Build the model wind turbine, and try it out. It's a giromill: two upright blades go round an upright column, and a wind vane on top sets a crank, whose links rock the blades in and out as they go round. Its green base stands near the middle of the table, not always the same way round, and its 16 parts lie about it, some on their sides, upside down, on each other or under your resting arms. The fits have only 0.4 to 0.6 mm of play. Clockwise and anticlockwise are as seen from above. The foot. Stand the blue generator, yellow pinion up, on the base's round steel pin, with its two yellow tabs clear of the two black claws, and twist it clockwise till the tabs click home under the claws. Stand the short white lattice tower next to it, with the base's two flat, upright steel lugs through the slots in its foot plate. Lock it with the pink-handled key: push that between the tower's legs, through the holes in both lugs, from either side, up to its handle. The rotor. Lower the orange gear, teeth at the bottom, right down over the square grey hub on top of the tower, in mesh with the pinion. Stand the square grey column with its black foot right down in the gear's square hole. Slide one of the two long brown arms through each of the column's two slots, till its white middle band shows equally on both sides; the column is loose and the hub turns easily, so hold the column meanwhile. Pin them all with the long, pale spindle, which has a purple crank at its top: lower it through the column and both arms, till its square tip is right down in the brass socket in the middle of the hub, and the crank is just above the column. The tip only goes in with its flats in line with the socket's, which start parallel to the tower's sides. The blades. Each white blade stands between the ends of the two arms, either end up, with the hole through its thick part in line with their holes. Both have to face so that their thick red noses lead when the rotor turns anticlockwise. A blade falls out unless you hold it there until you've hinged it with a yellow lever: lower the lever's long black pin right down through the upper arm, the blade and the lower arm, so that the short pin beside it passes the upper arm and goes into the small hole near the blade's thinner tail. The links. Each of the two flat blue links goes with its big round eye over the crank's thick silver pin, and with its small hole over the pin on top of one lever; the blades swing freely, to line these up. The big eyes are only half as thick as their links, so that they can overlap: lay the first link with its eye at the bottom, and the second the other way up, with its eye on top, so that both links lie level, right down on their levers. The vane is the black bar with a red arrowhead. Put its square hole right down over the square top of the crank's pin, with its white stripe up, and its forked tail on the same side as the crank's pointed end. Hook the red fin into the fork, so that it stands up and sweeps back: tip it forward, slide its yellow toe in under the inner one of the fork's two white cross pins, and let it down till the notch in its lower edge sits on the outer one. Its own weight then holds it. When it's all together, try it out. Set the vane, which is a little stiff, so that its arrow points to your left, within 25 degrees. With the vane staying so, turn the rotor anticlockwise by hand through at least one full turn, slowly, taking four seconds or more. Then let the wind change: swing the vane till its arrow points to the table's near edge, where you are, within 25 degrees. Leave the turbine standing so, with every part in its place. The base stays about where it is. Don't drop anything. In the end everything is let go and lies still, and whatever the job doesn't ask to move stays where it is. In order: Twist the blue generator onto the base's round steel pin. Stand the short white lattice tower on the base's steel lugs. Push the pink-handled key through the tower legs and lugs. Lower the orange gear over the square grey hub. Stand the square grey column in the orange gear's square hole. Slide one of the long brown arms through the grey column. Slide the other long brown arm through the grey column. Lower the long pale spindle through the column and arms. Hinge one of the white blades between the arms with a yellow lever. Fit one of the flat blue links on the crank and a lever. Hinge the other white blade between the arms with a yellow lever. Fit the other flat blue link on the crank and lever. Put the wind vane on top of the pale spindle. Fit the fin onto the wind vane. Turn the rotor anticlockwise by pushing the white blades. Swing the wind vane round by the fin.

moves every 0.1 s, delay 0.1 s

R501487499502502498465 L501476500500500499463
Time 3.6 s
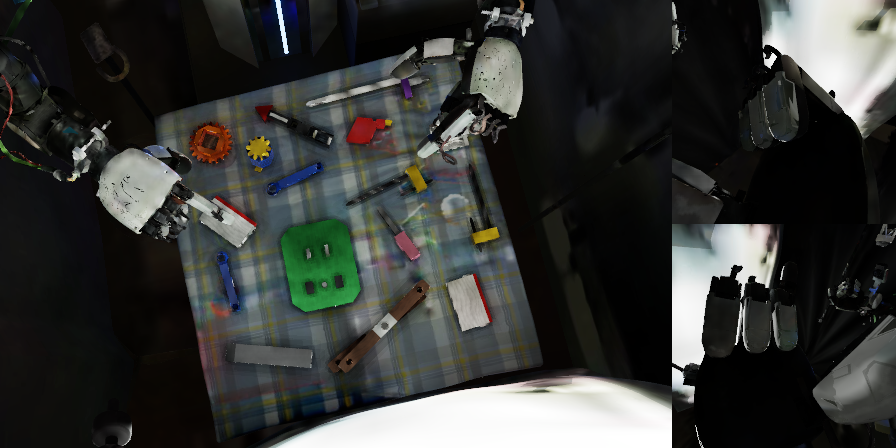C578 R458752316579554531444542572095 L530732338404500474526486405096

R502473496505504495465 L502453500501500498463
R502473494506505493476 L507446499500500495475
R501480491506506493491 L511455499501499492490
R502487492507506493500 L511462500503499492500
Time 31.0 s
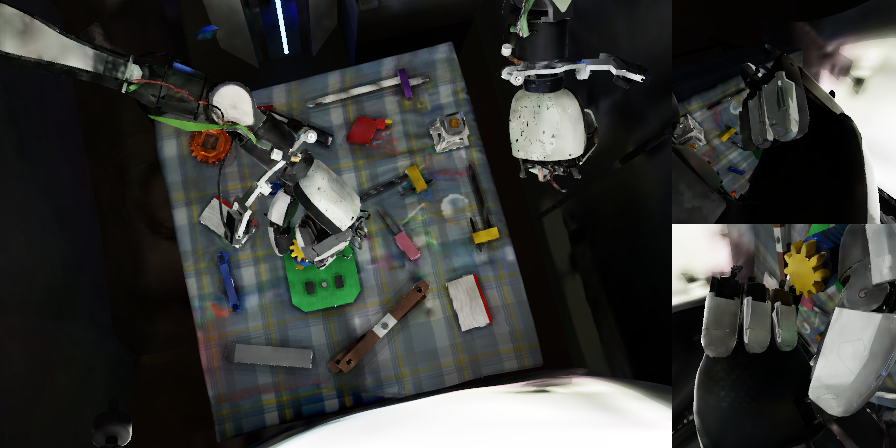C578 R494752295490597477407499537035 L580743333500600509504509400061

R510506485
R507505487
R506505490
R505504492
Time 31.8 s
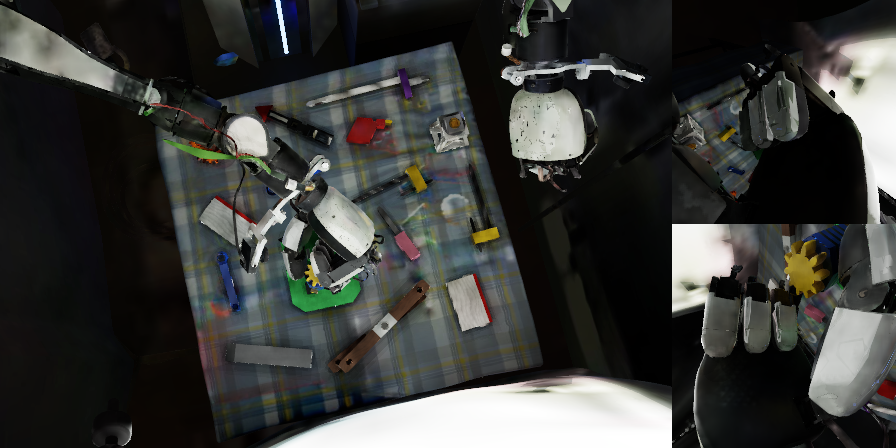C578 R498756287491597477407500536035 L580743333500600509504509400061

R502501496
hold
hold
hold
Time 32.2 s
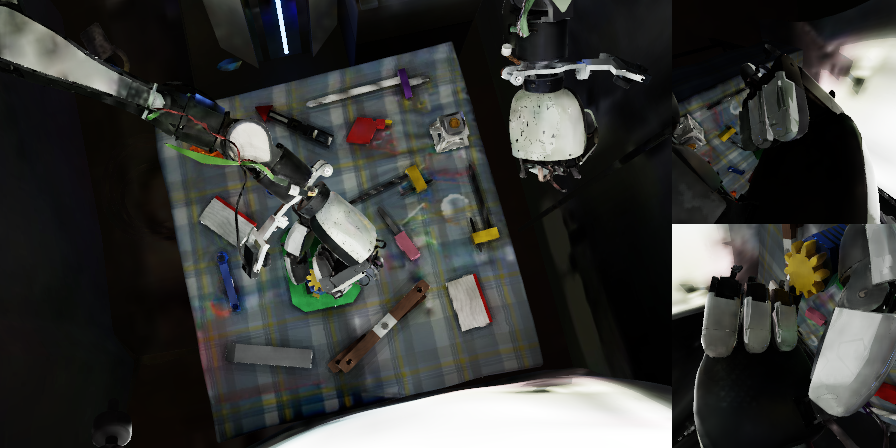C578 R499757286491597477407500536035 L580743333500600509504509400061

R501502499
R502505499
R502506500
R502506501
R502507501500499500490
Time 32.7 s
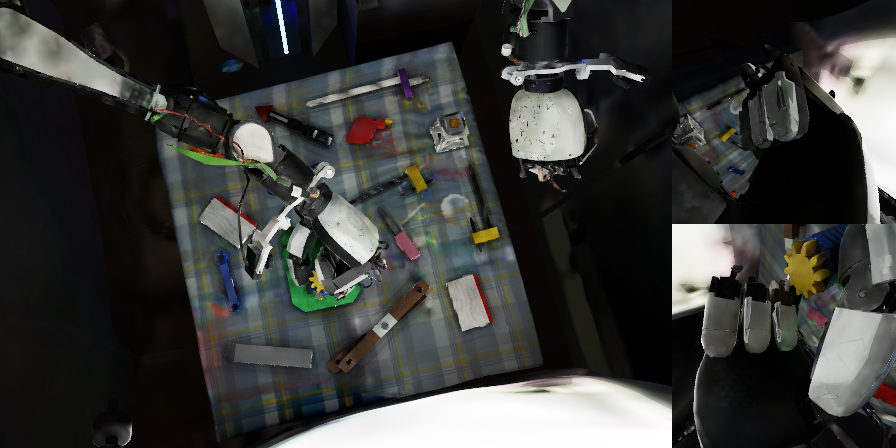C578 R500757285492597476407501536035 L580743333500600509504509400061

R502506500
R501503499
hold
hold
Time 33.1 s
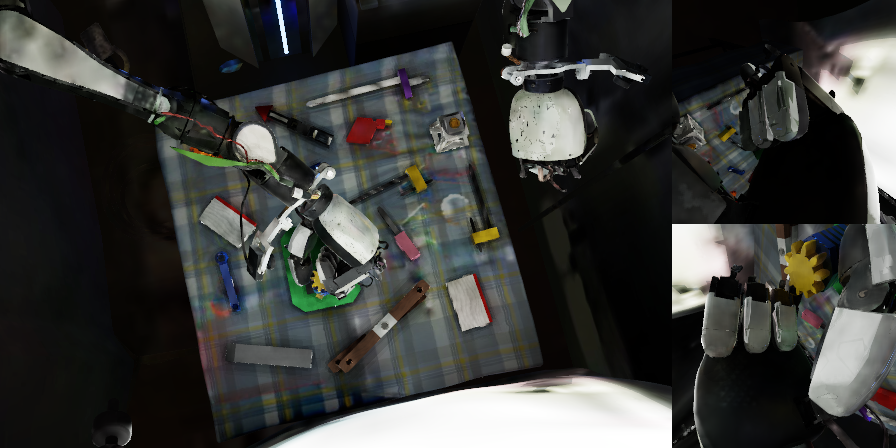C578 R500760286491597477407500536035 L580743333500600509504509400061

hold
hold
R500501500
R499502500501500499490
R499504500
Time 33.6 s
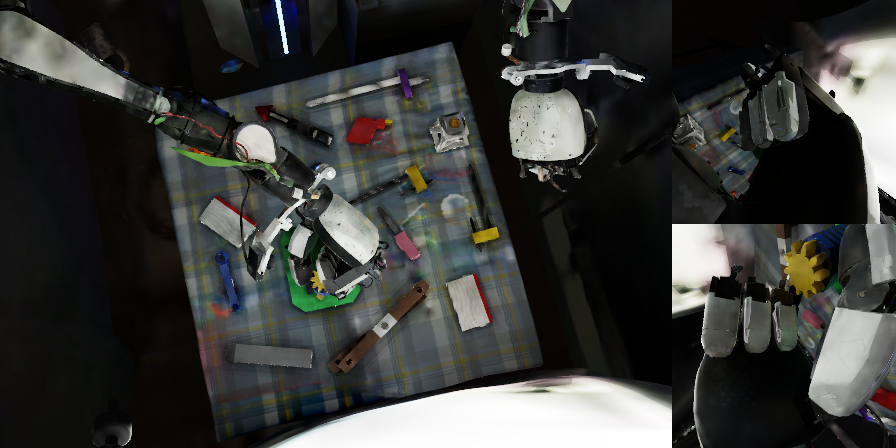C578 R500760286492597477407501535035 L580743333500600509504509400061

R499504500
R499504499
R500504500
R500504500
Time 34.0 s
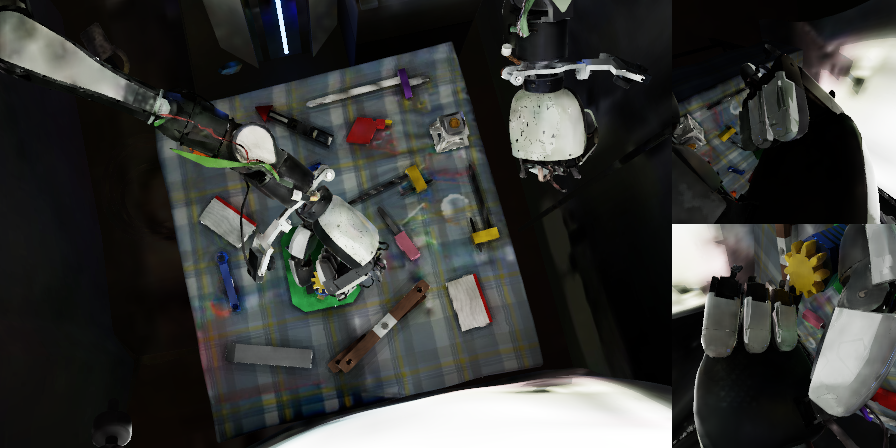C578 R500761286493597477406501535035 L580743333500600509504509400061

R500504501
R500504500
R500504500
R499504500
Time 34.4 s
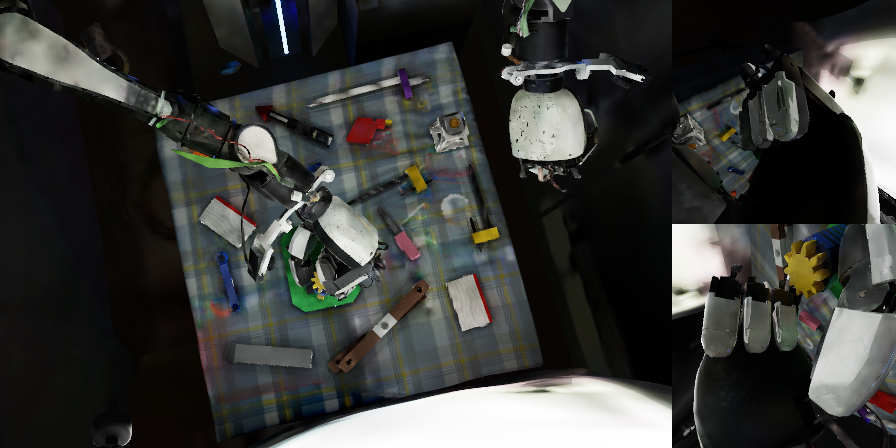C578 R500763286492597478406501535035 L580743333500600509504509400061

R499503500
R500504500
R500504500
R500504500
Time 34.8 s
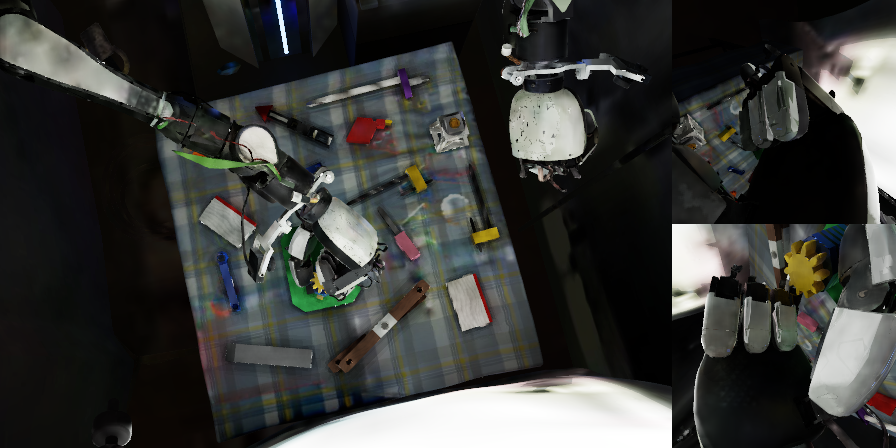C578 R500764286492597478407501536035 L580743333500600509504509400061

R500504500
R500502500
R500500500
hold
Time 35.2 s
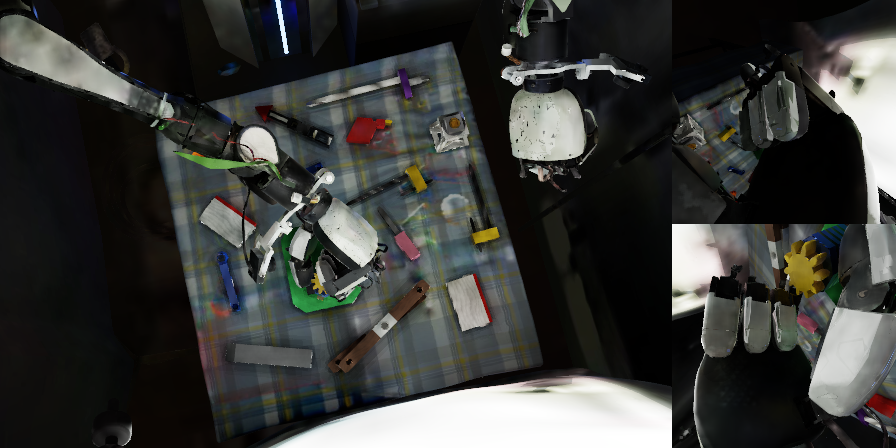C578 R500764286492597477406501535035 L580743333500600509504509400061

hold
hold
R500501500500507500490
R500500500500514500490
R500500500500519499490
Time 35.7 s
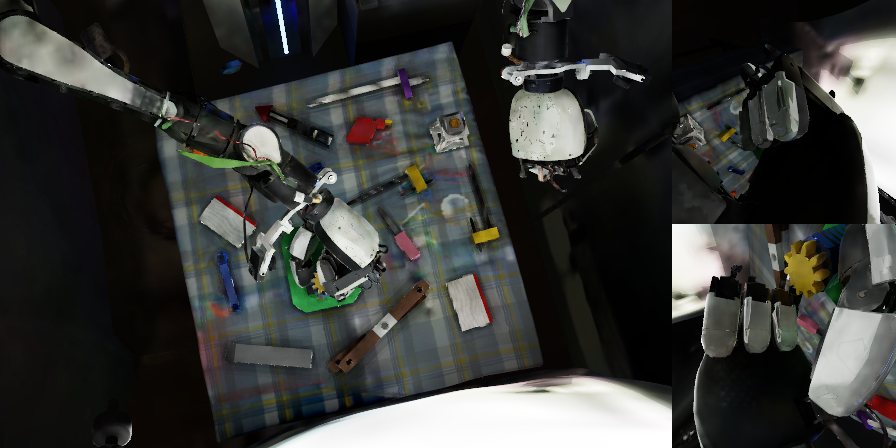C578 R500764286491597478408501540035 L580743333500600509504509400061

R500501500501520499490
R500501500500521500490
R501501500500521500490
R501500500500521500490
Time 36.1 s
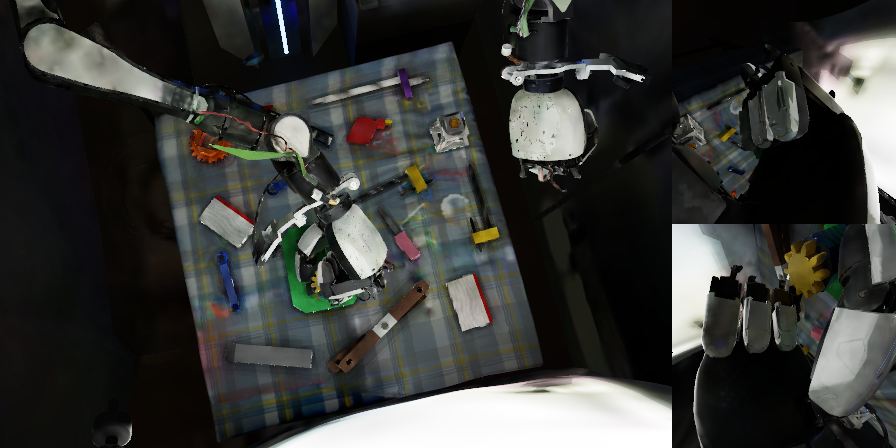C578 R500765285485597481425501566035 L580743333500600509504509400061

R502501501501521500490
R502501501500521500490
R503501501500520500490
R502501501500518500490
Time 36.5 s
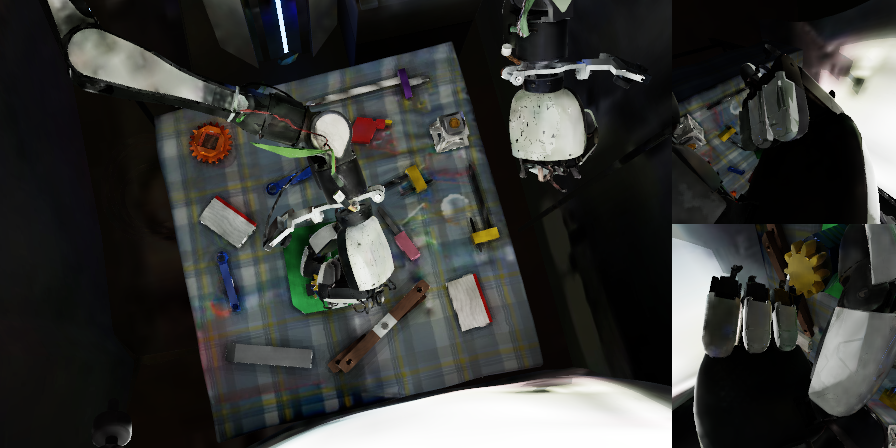C578 R500765286480597486446501584035 L580743333500600509504509400061

R502501501500516499490
R502500500500514499490
R502500500500513500490
R502501500500511500490
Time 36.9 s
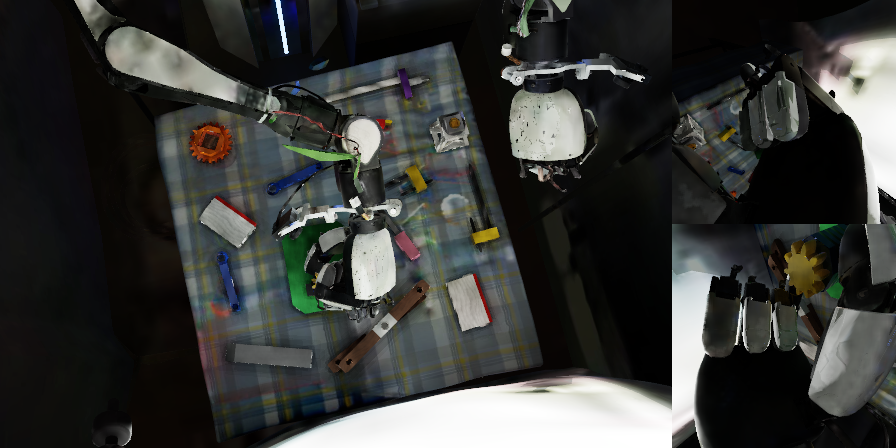C578 R499765286478597490464501593035 L580743333500600509504509400061

R502501500500509499490
R501501500500508499490
R501500499500508499490
R501500499500507499490
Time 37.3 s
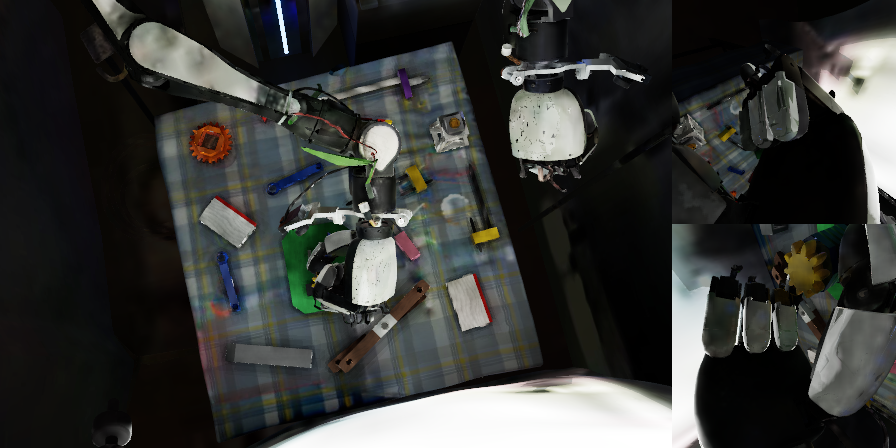C578 R499765286477597493475501597035 L580743333500600509504509400061

R502501499500506499490
R501501499500505499490
R501501499500505499490
R501500499500505499490
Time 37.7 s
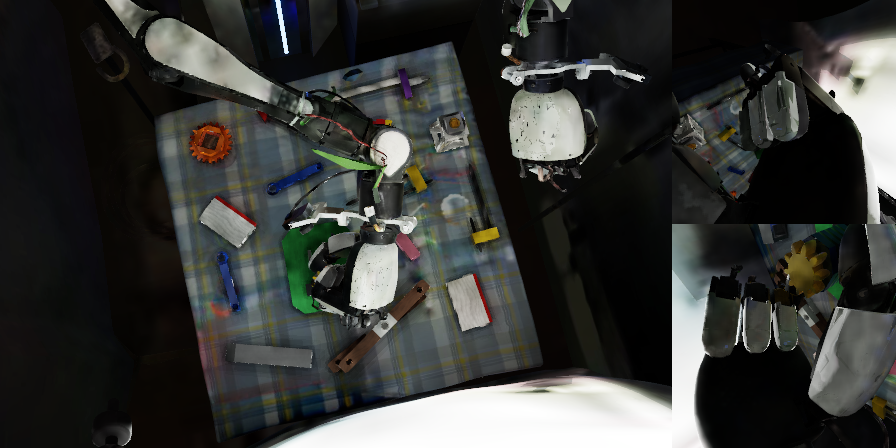C578 R499765286476597495483501598035 L580743333500600509504509400061

R501500499500505499490
R501501499500504499490
R501501499500504500490
hold
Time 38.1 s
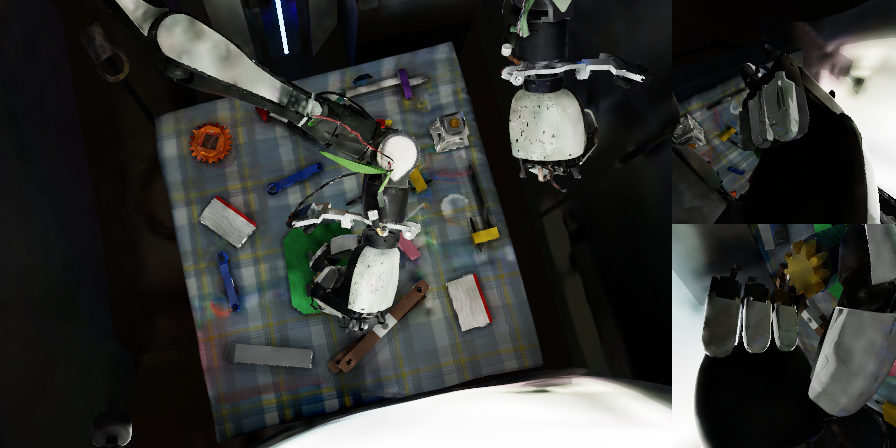C578 R500765286476597496488501599035 L580743333500600509504509400061

hold
hold
hold
hold
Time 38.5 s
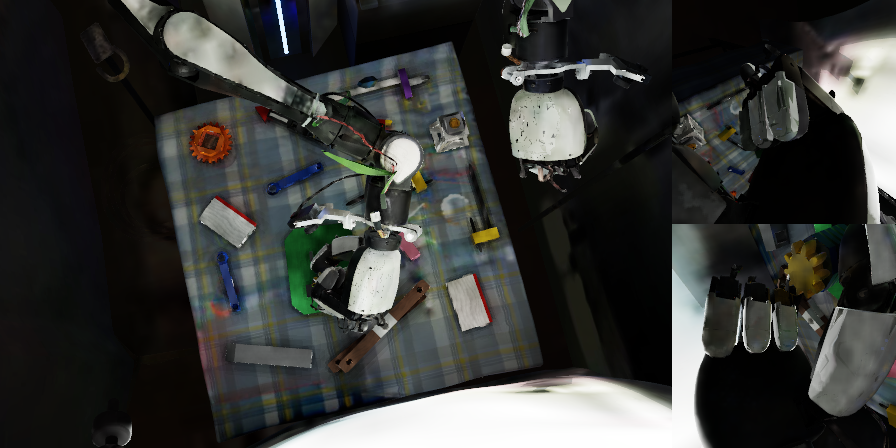C578 R500765286475597496489501599035 L580743333500600509504509400061

R500501500500500499514
hold
R500500500500500499496
R499499500500500501495
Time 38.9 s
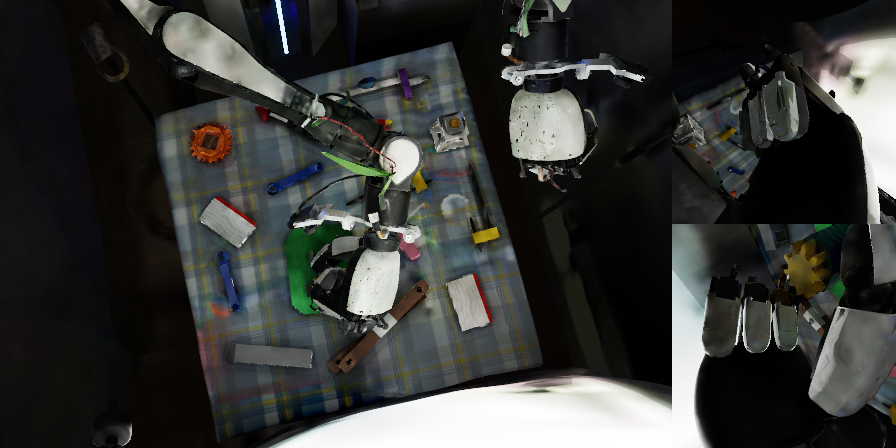C578 R500765285477597496489501599036 L580743333500600509504509400061

hold
hold
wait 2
R500500500500500500505
R500500500500500500505
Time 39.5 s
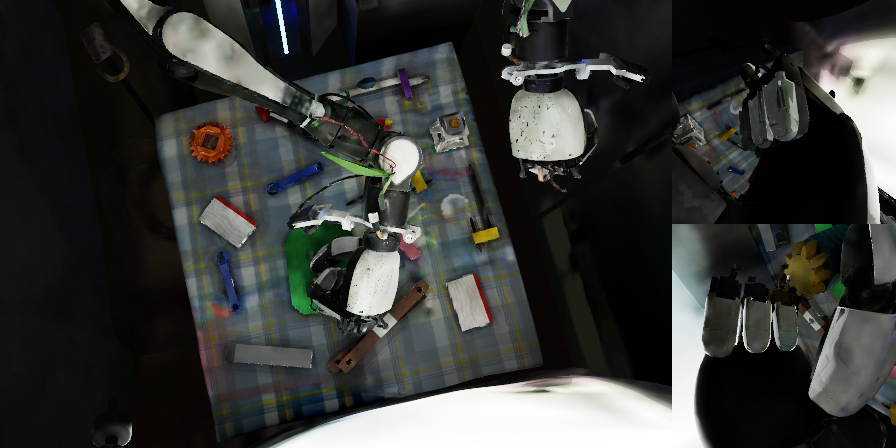C578 R500765285477597496489501599036 L580743333500600509504509400061

hold
hold
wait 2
R500500500500500500514
R500500500500500500514
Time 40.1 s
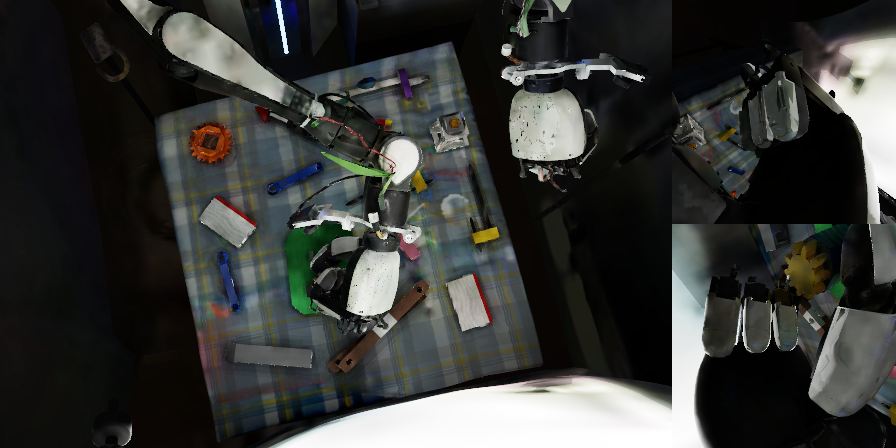C578 R500765285477597496489501599038 L580743333500600509504509400061

R500500500500500500510
R500500500500500500507
R500500500500500500506
R500500500500500500505
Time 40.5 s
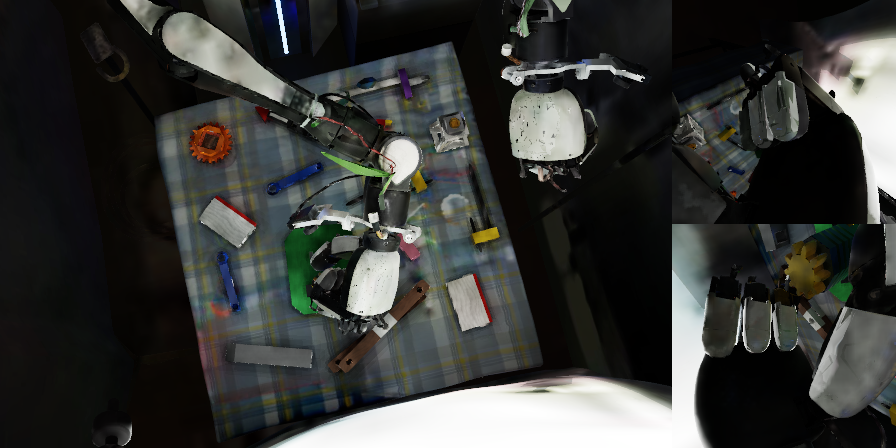C578 R500765285477597496489501599045 L580743333500600509504509400061

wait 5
R500488500 L498503497499507497500
R500476500 L497506494499514495500
R496467501 L495508493499517493500
R490463499500500498500 L494507493498517494500
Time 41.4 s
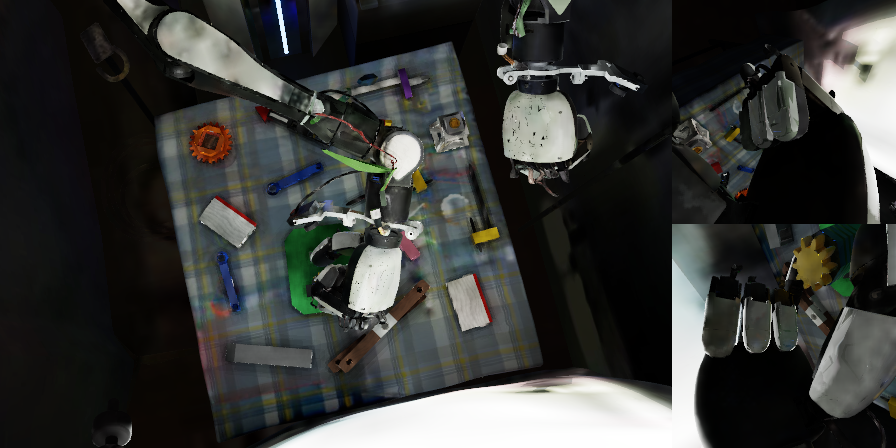C578 R500760286476597497489500599046 L579745331506600507492508401061

R476472502501499497500 L495506495499515495500
R464481503502498497500 L494505497499513496500
R457485503502498498500 L494505498499512497500
R454488503502498498500 L495505498499512496500
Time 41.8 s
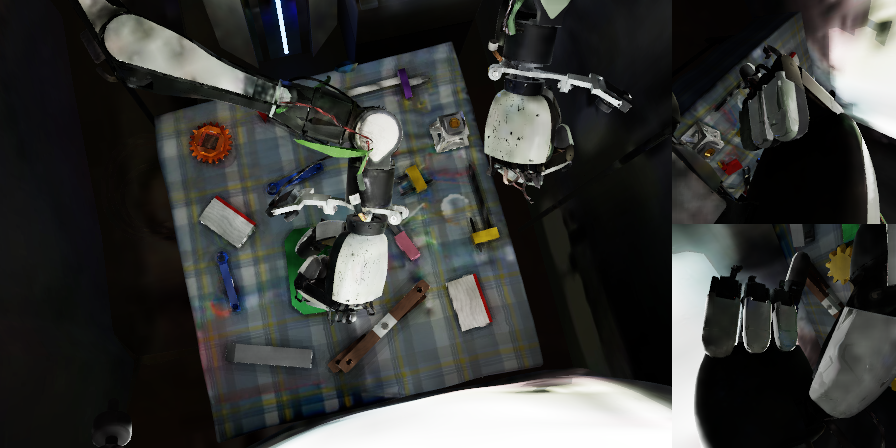C578 R491749288480598498484499599046 L575747328514599503470507405061

R455489503502498497500 L495505499499512496500
R455490504502498497500 L495505499499512496500
R455490504501497497500 L494505500499512496500
R456491504501497497500 L494505500499513497500
